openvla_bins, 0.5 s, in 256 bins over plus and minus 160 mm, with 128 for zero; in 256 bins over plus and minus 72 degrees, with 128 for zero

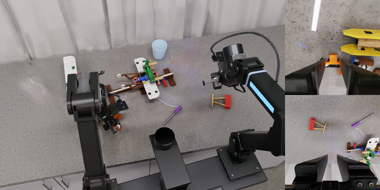R 294 -46 1075, -7 14 99, -98 16 -9, 22. L -140 126 1233, 18 46 87, -46 -74 49, 28. Camera 1146, 0 -52 -85

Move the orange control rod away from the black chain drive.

128 128 128 128 128 128 63 129 132 135 128 128 128 84
